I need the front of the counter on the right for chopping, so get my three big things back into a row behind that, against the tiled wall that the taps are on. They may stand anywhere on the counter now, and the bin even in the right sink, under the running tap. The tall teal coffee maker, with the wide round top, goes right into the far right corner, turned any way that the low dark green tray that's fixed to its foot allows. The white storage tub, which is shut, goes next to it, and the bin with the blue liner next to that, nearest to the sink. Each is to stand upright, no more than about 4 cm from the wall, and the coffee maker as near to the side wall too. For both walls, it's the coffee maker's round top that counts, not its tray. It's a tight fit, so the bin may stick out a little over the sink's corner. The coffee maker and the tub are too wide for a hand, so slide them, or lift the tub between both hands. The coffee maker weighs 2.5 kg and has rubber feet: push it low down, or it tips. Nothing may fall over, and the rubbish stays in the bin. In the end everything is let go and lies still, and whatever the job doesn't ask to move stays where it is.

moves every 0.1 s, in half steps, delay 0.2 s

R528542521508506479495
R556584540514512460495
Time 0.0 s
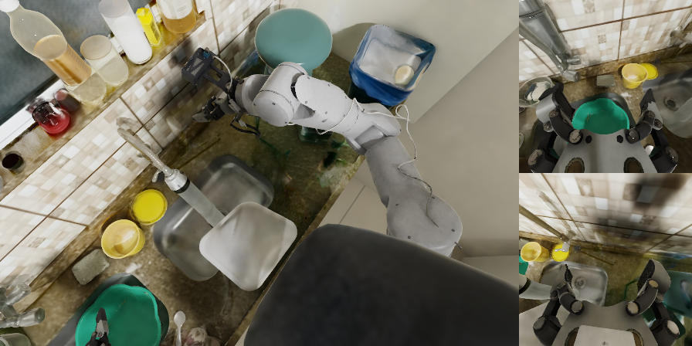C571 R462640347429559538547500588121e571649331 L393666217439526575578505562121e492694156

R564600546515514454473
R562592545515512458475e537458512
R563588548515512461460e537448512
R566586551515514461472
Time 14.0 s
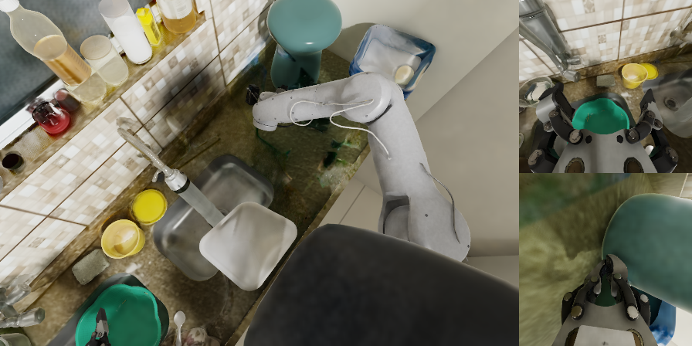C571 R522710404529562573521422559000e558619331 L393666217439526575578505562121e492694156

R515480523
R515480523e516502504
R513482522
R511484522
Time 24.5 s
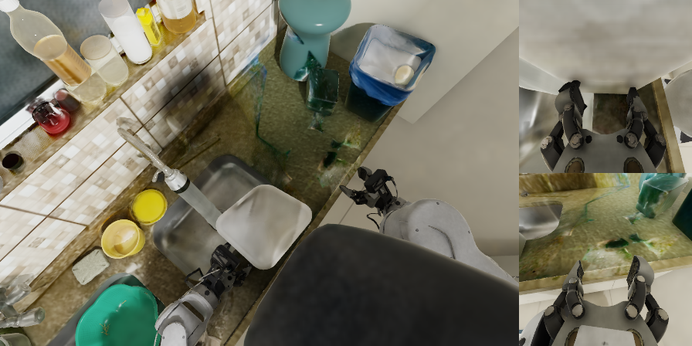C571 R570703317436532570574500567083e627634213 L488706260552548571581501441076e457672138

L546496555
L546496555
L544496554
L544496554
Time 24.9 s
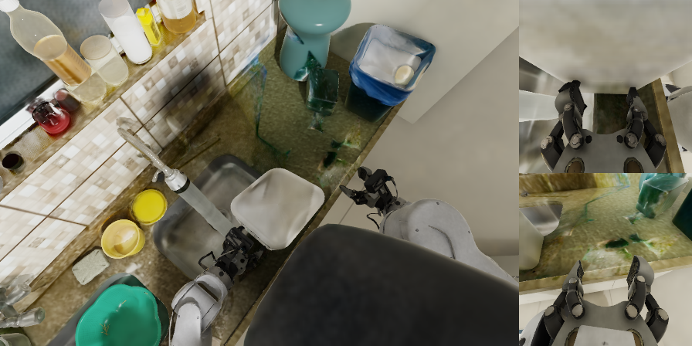C571 R570703317436532570574500567083e627634213 L496706271552547571581501441076e459679149

L544498554
L546498555
L546496555
L544496554
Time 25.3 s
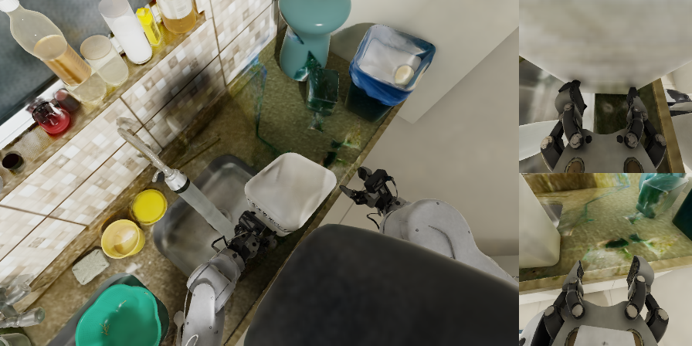C571 R570703317436532570574500567083e627634213 L504706282552547571581501441076e462683160

L544498554
L544498554
L546498555
L546498555e535510558
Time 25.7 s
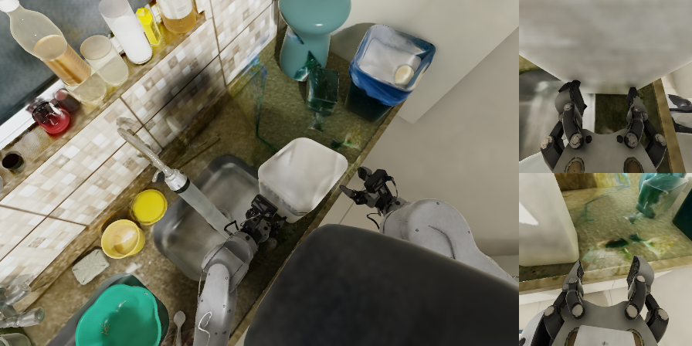C571 R570703317436532570574500567083e627634213 L512705293552547571581501441076e466686172

L544498554e538508558
L544496554
L544498554
L544498554
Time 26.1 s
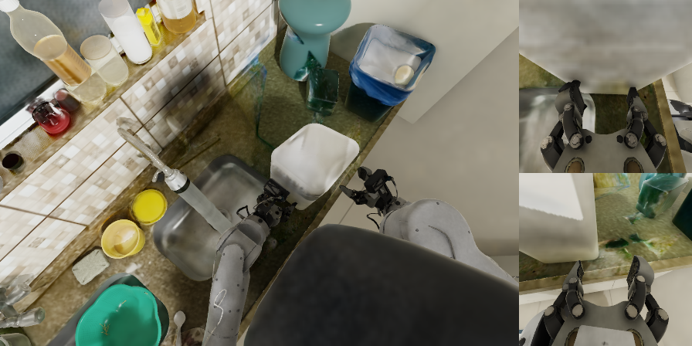C571 R570703317436532570574500567083e627634213 L521705304552547571581501441076e472687184

L544496554
L544496554
L538496544
L531498536
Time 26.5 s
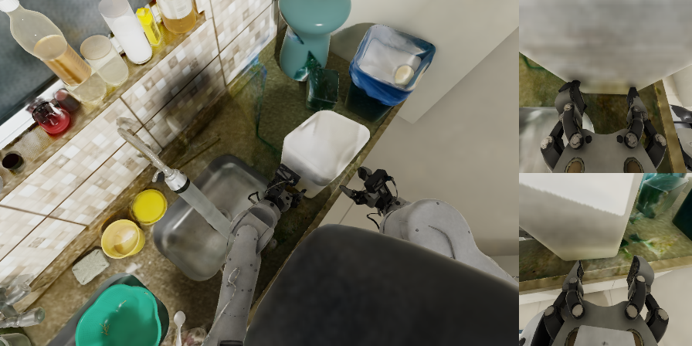C571 R570703317436532570574500567083e627634213 L529705315552547571581501441076e477685194

L527498531
L527498531
L518498518
L508498506
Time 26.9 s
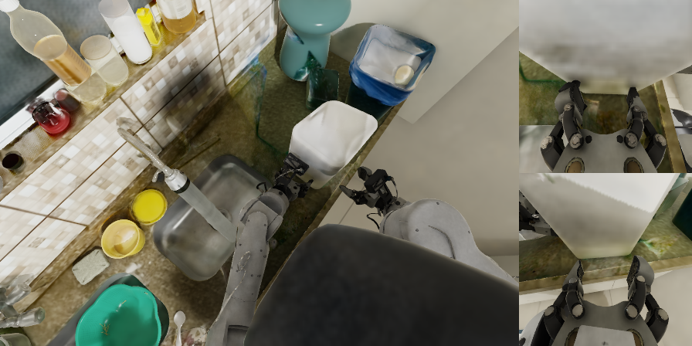C571 R570703317436532570574500567083e627634213 L534705321552547571581501441076e481683201

hold
L495496493
L489494486
L487496482
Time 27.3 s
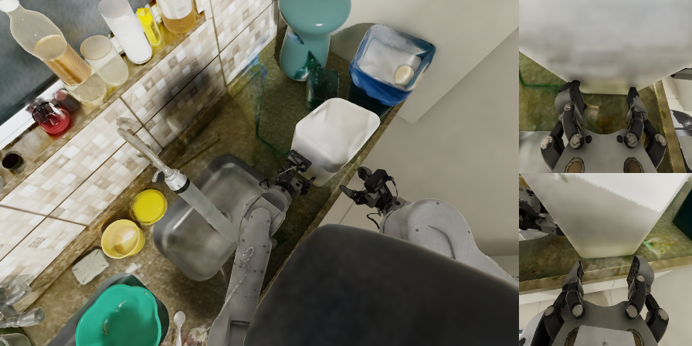C571 R570703317436532570574500567083e627634213 L535704322552547571580501440076e481683202

L488498483e480500487
L489498486e479498489
L488498487
L491498487
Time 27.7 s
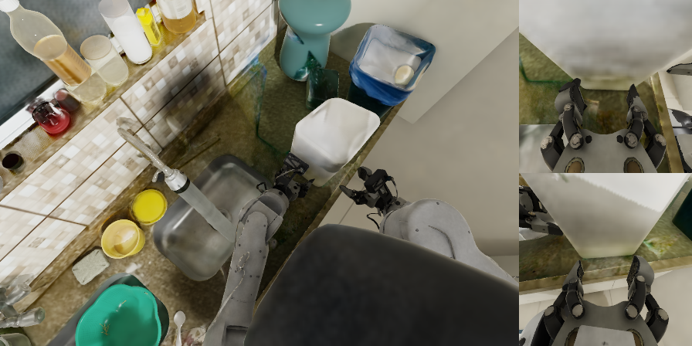C571 R570703317436532570574500567083e627634213 L532704319552547571580501441076e479683200

L493498487
L496500491
L497500496
hold
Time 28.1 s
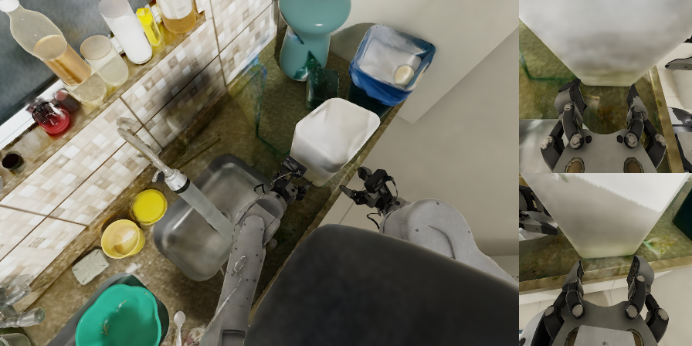C571 R570703317436532570574500567083e627634213 L531703317552547571580501440076e476683198

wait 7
R481502511 L486480484
R461504523 L473458469
R465500516 L478466477
R467498517501502503500 L478466477501500503500
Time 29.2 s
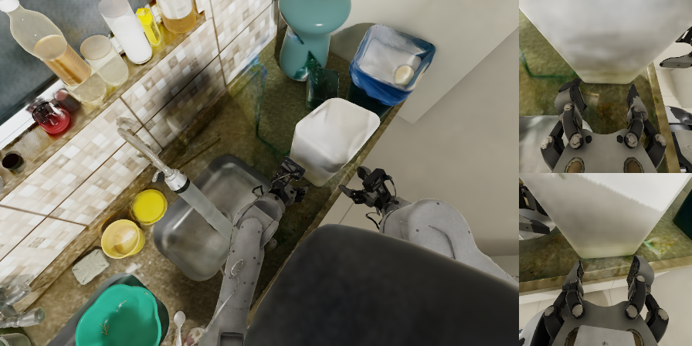C571 R567704319437533570574499567083e628636214 L528699314552547571580500440076e475684196

R463502524 L471460465499502506500
R463498519e509530518 L474462476
R470496523e512528524 L472462475502502505500
R473498531 L467458463498504508500
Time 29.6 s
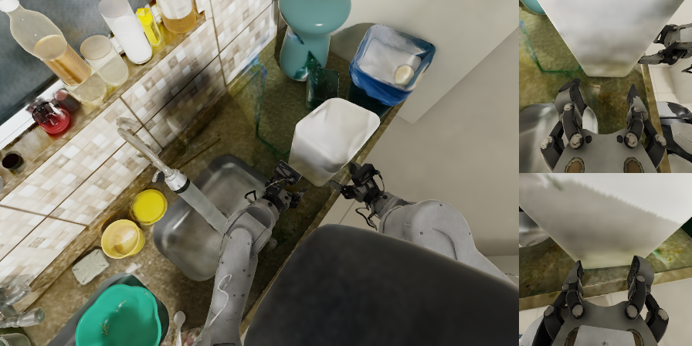C571 R561704323438532571575499566083e629643216 L523692308552548571580502440076e470683192

R476496530 L466456469500504509500
R476494535 L468458470500504509500
R473496540 L465456462499504511500
R474496538 L467458468500502509500
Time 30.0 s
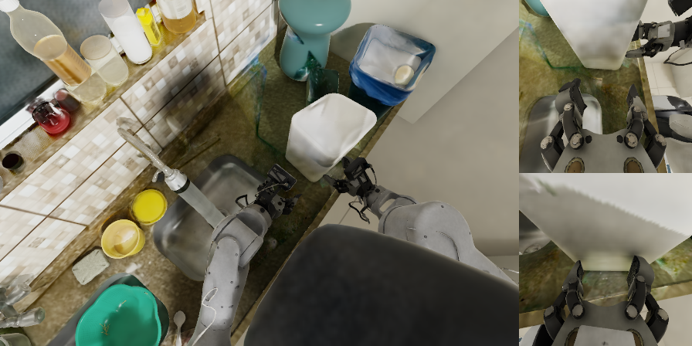C571 R556704328438533571575500566083e630649221 L518686301551553568578504437076e465681190

R473496540 L467456468500504509500e478486495
R470496545 L463456463499504511500e469480495
R473494540 L466456469500502509500
R472494542 L467458468499502511500
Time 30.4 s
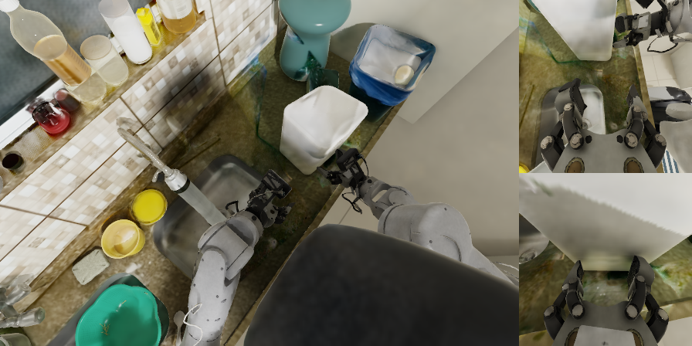C571 R551704336438533571575500566083e631657228 L511677293550557565575509435076e460678188

R470498545 L464454464499504511500
R472496542e503534551 L466456469500504509500e441448488
R472494542e502532553 L466458469499504511500e435438483
R468498544 L461458462497504514500
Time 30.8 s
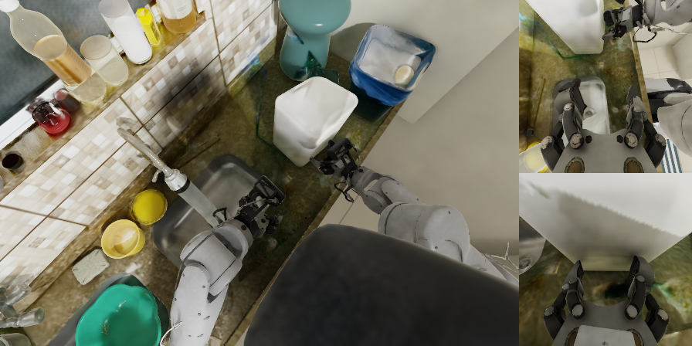C571 R546703344438532571575500566083e631665236 L505669286549560563573511433076e452672186

R471496539 L467460468499504511500
R471496539 L466458469500502509500e452440476
R468498544 L464456461499504511500e447426468
R472496542 L463460468500502513500
